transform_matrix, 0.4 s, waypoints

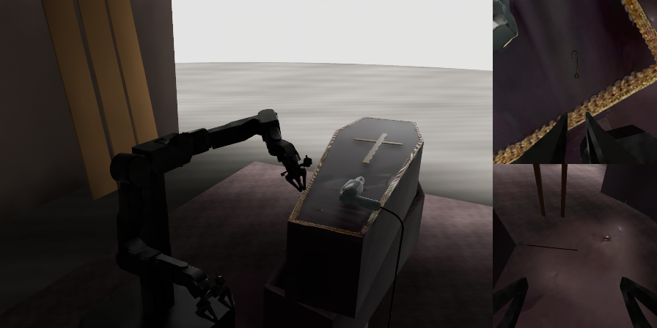R 603 -258 -270, 85 -7 -52, 0 -99 13, 99. L 664 214 67, 54 -11 -83, -24 -97 -3, 19. Base. Camera 1369 -1290 774, -51 79 -34, 84 54 0
right matrix: 0.528 -0.003 0.850 0.603 0.107 -0.992 -0.069 -0.258 0.843 0.127 -0.523 -0.270; gripper: 0.099
left matrix: 0.807 -0.243 0.539 0.664 -0.217 -0.970 -0.112 0.214 0.550 -0.027 -0.835 0.067; gripper: 0.019
base: 0.000 0.000 0.000

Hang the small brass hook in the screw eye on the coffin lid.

right matrix: 0.527 -0.003 0.850 0.603 0.107 -0.992 -0.069 -0.258 0.843 0.127 -0.522 -0.270
left matrix: 0.900 -0.256 0.354 0.703 -0.244 -0.966 -0.079 0.196 0.362 -0.015 -0.932 0.065; gripper: 0.020
